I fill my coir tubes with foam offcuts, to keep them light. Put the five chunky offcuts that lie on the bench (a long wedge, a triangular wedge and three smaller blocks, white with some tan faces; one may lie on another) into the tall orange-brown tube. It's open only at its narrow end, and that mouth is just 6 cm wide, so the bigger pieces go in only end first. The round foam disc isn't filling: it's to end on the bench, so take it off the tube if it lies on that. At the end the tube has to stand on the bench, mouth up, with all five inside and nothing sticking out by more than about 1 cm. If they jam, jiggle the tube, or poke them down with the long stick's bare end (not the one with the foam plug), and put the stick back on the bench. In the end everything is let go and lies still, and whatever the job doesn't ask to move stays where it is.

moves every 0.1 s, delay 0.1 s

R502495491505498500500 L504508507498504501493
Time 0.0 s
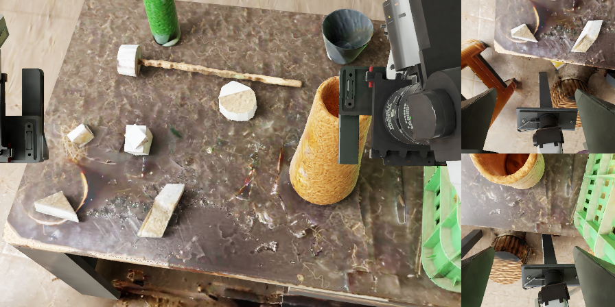C564 R542641318503589546600499494087 L430641321501589546600500498087

R504490483509497501500 L508515514497509501493
R506481473515494501500 L511525522495514502491
R506474467520493501500 L515529527494518503495
R505478472517493500500 L514524522496516503500
R505481473516493500500 L515524523496517502494
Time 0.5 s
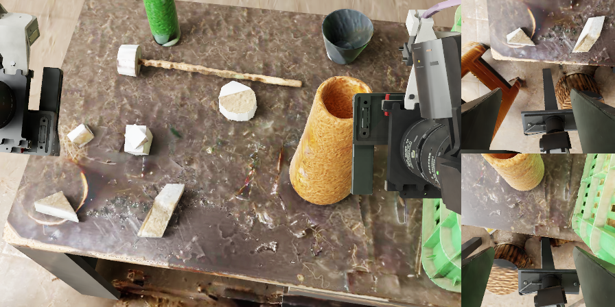C564 R544637309500581559600501498087 L433650327505592539599500487076

R505485475515492500500 L515525524497518502494
R504487476514492499500 L515523523497517502500
R504484474516493499500 L516526522496518502495
R504484473517493499500 L517527523497519502495
R503486477514494499500 L516525522497518502500
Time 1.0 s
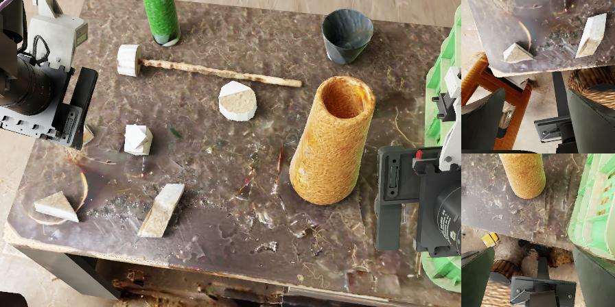C564 R546631298494567574600502506087 L437660336509594532595502468068

R503487479513494499500 L516528522496518502500
R502489483512495499500 L517529524497519502500
R501492485510495499500 L516525524498518501500
R500493491507496499500 L517524524498519501500
R499495496504497499500 L518524527500519501500
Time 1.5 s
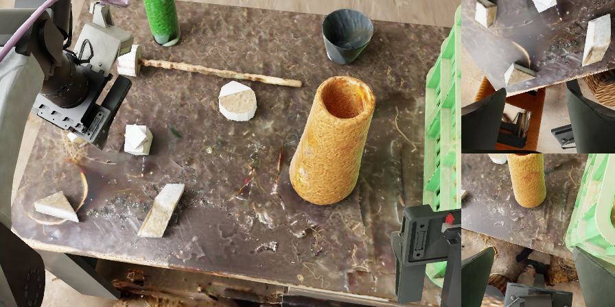C564 R548626289490553584599501511087 L442674343512597520586500449066

R498497500502497499500 L518519529502518501500
R499497500 L518518528502518501500
R499497500 L516515527503517500500
R499497500 L515513526503516500500
R500498500 L514510523503514500500
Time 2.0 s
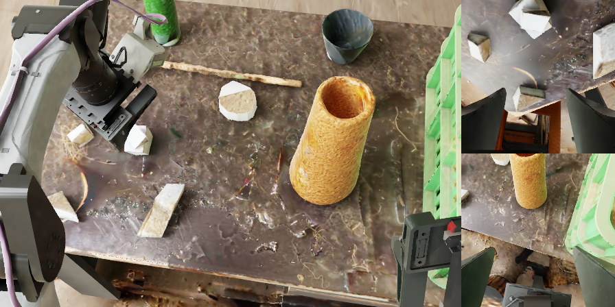C564 R548626289489552585599501513087 L447686351512598512574499433066

L512504519504511499500
L511502518504509499500
L510501518504508499500
L510502517504507499500
L510502515503507499500
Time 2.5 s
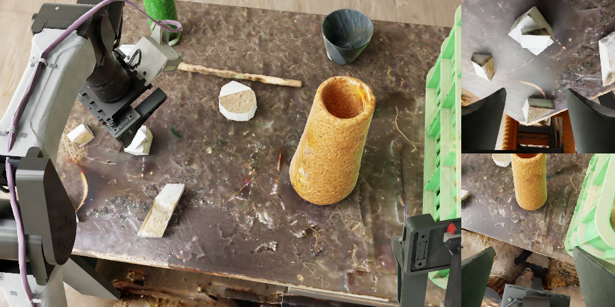C564 R547625289488551585599500514087 L449691354512599509567499426066

L510501515504507499500
L510500516504507499500
L510501515504506499500
L509500514504505499500
L508498513504504498500
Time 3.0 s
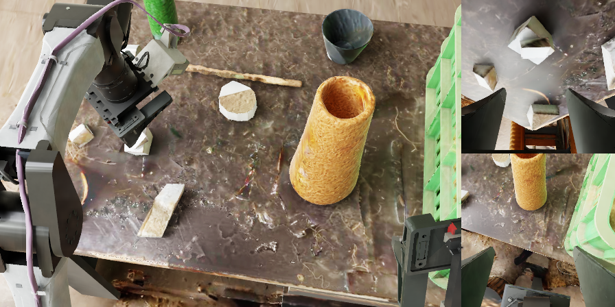C564 R548625289488551585599500514087 L451694356512599508563498422066

L507495512504503498500
L507494512504503498500
L507494511504503498500
L506495510504503498500
L506496507503502499500
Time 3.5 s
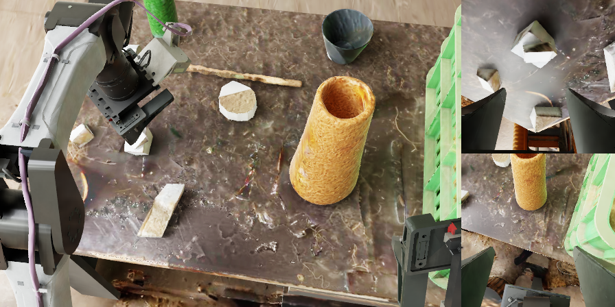C564 R548625289488551585599500514087 L451694358513599509561499421066

L504498505
L503499503
L501500502
hold
hold
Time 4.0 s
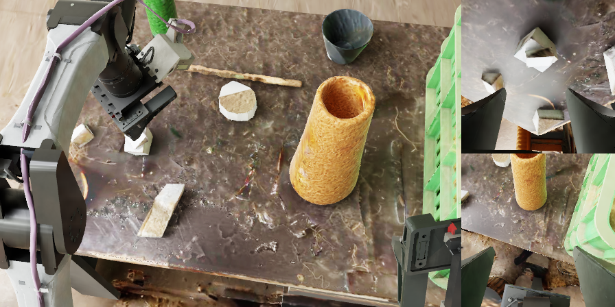C564 R548625289488551585599500514087 L453693359514598511560500420066

hold
hold
L501512500
L503524501
L504535496497500500500
L503541490494500500500
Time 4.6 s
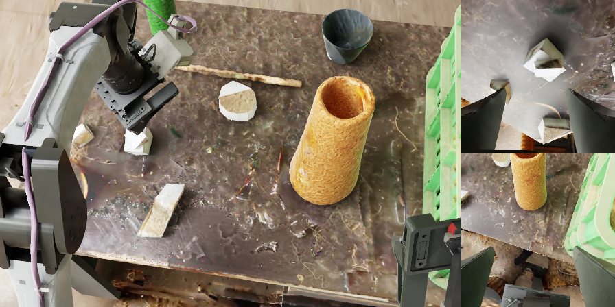C564 R548625289488551585599500514087 L454695363515598516560504420066

L502536489494500500500
L501528488494499501500
L500518489495499501500
L500512490495499501500
L499510489495499501500
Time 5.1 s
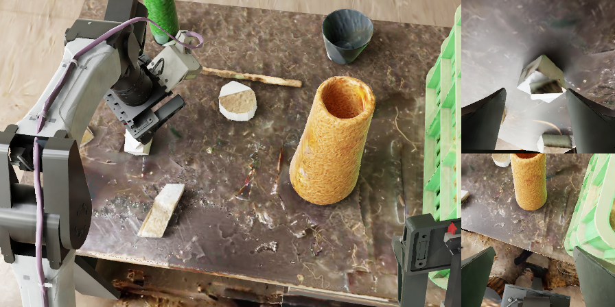C564 R548625289488551585599500514087 L455704363515598514559503419066

L498509489496499501500
L498508490496499500500
L498508490496499500500
L498505492497499500460
L499504494498499500460
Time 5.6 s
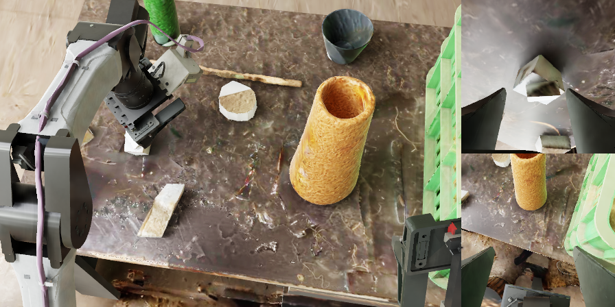C564 R548625289488551585599500514087 L455706362515598512559501419057

L499502496499499500460
L499501497499499500469
L499501497499499500470
L499500497499499500470
L499500497
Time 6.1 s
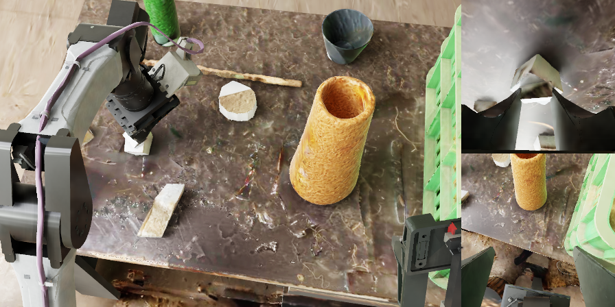C564 R548625289488551585599500514087 L455706361515598511559501420031

L500491497
L502482497
L512467497502499497490
L524451502508499495490
L539437505513498492490
L548425504517498489490
L536436507515498491490
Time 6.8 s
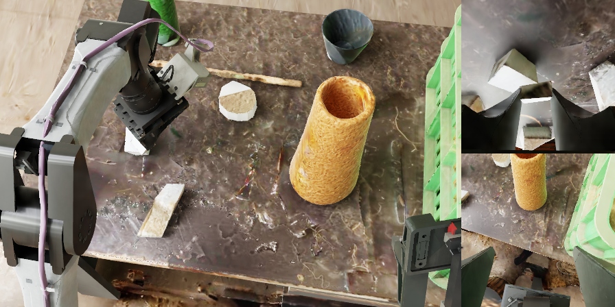C564 R548625289488551585599500514087 L461700356517598508561496421031

L536438503514497490490
L538440500513496490490
L547434496514496488490
L552426494517496487490
L536438498514497489490
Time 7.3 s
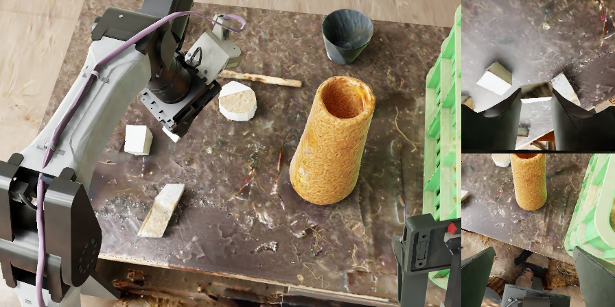C564 R548625289488551585599500514087 L478684353526595518562498422031

L534438498514496489490
L537437497514496488490
L542430493516496486490
L547421490518496485490
L531433496516496488490
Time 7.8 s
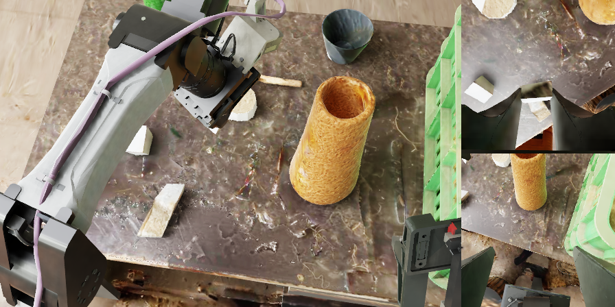C564 R548625289488551585599500514087 L494669349536589528564498423031

L529435497515495488490
L532436496515495487490
L538438496515495487490
L540441495515496487490
L535447498514495487490
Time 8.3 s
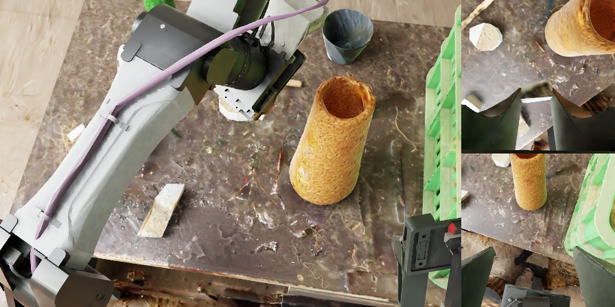C564 R548625289488551585599500514087 L510653345547579539565499424031

L534458501513494489490
L533467503511494490490
L531473504510495492490
L526480506508495493490
L516485508506496495490
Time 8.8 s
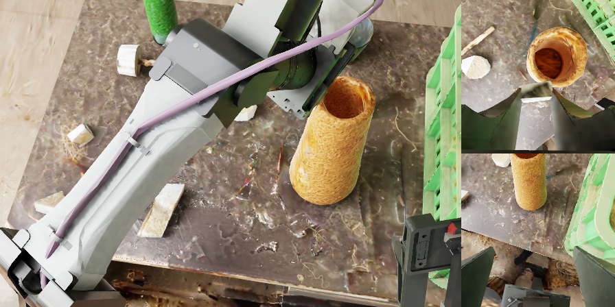C564 R548625289488551585599500514087 L525644343555569548567498426031

L513487508506496496490
L513486508506496497490
L514487506506497497490
L513488506506498497490
L511486507506497496490
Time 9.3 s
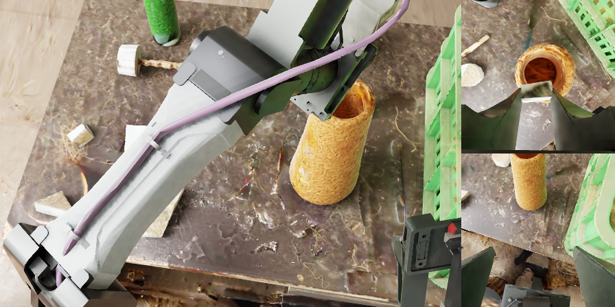C564 R548625289488551585599500514087 L531645343556566550568498427031

L509487507506497497490
L509489506505498498490
L509491506505498498490
L507490507505498498490
L505487506505498498490
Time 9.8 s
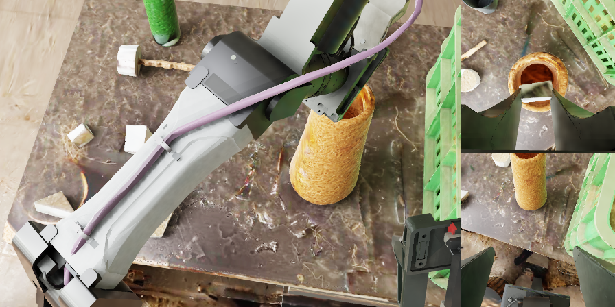C564 R548625289488551585599500514087 L534645343556565551569497428031

L503487506505498498490
L502487506505498498490
L502487506505498498490
L502488506505498499490
L501489505504499499490
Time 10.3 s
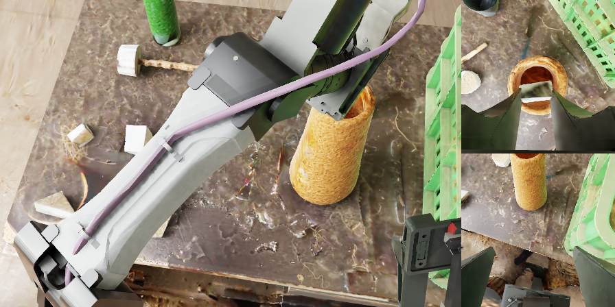C564 R548625289488551585599500514087 L535644344556564553570498428031

L501490504503499499490
L500494502
L500498501
hold
hold
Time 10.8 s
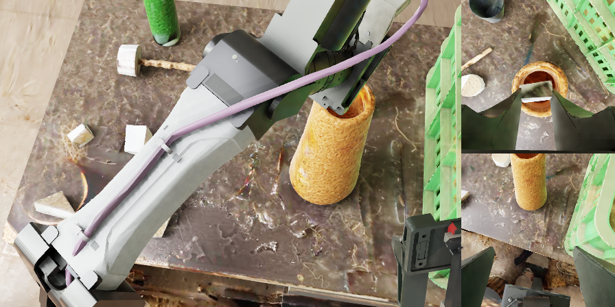C564 R548625289488551585599500514087 L535642345556561555571499429031

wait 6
L501503500500502500490
L503507500
L503508500500503500490
L501513498499503502490
L499518497498503503490
L499517497499503502490
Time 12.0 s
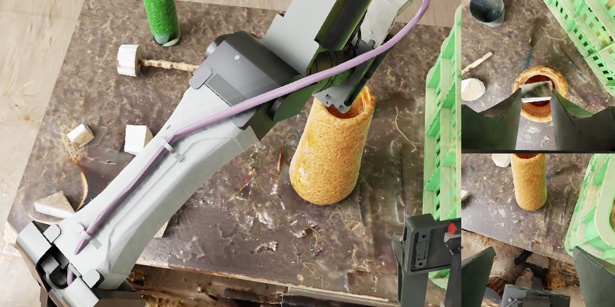C564 R548625289488551585599500514087 L536642346557560556570500429031

L498515496499502502490
L496511494
L496503494
L496499494
L495495494
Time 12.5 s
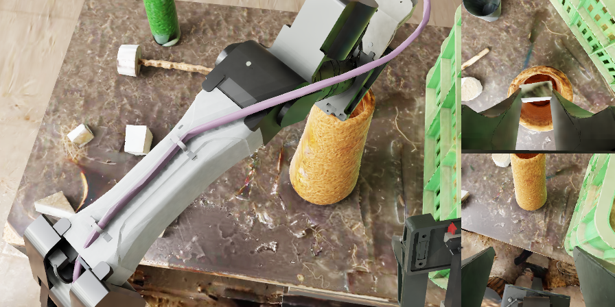C564 R548625289488551585599500514087 L537649346556563555570500428031

L495494494
L495494494500502499522
L495494494500502499522
L496494494501502499519
L496494496
L498495498
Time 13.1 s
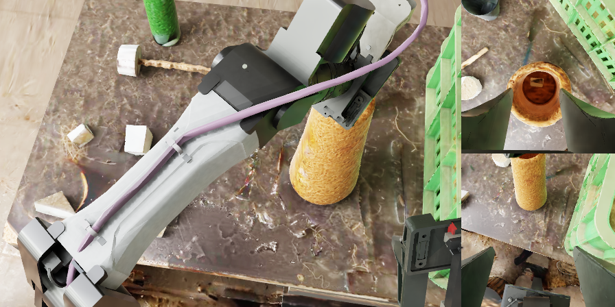C564 R548625289488551585599500514087 L536648345557562554569500427051

hold
L500502501
L500502501
L500503501
L500502501
L500502501
L500502501
L500502501
L500502501
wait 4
L496494497
L492486493
L480481486498498500500
L471473481499496498500
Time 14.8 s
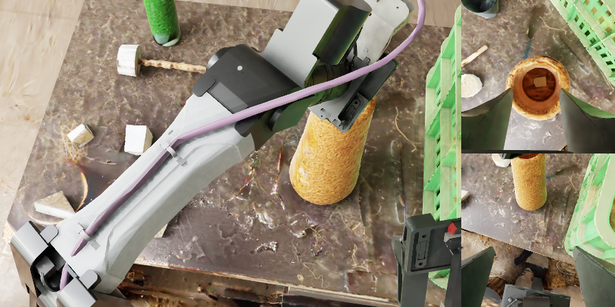C564 R548625289488551585599500514087 L535648343556564552568500427051

L475470483501496496500
L470483488497491496500
L464503495492486498500
L458519500487480499505
L455521503486477499505
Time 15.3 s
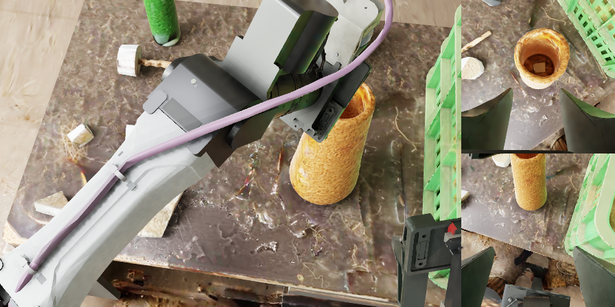C564 R548625289488551585599500514087 L524643337555564554573496431052

L455517502487476497505
L455514502487475496500
L455514501488475496500
L456515501488475497500
L456517500487475497500
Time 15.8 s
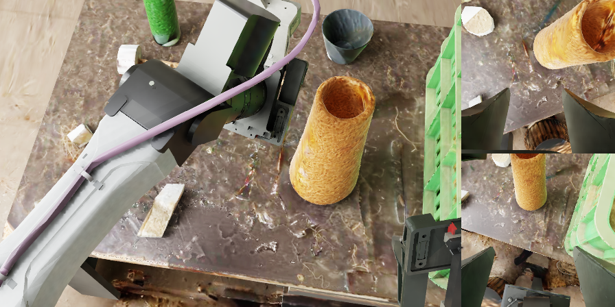C564 R548625289488551585599500514087 L508652338540573555588485456057

L456517500488475497500
L455518500488475497506
L456517499488475497506
L456518499489475497505
L457518498489475497500
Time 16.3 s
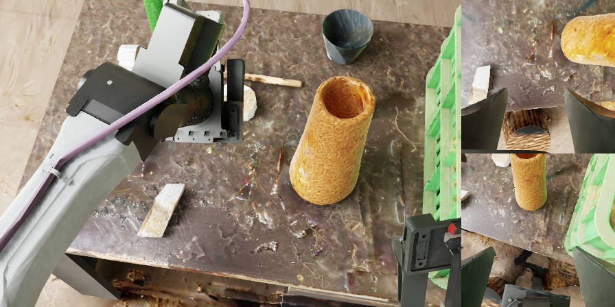C564 R548625289488551585599500514087 L491661338526581552597477487063

L457518497489475497500
L458518497489475497500
L458518496489475497500
L459519496489476497500
L459519495489476497505
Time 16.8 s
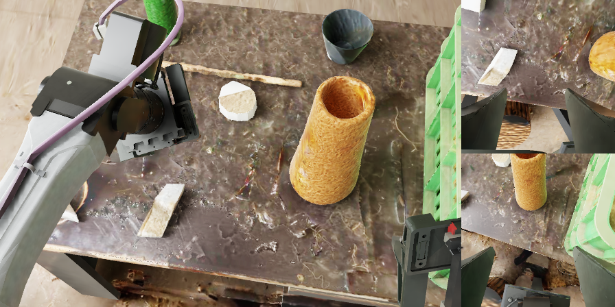C564 R548625289488551585599500514087 L473670337513588545595475520064

L460519494489476496505
L461519494489476496500
L461520494488476496500
L462521493488476496500
L462525493487477496500
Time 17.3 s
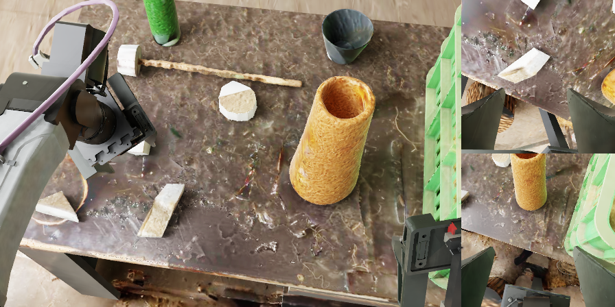C564 R548625289488551585599500514087 L457677336504593536583477551069

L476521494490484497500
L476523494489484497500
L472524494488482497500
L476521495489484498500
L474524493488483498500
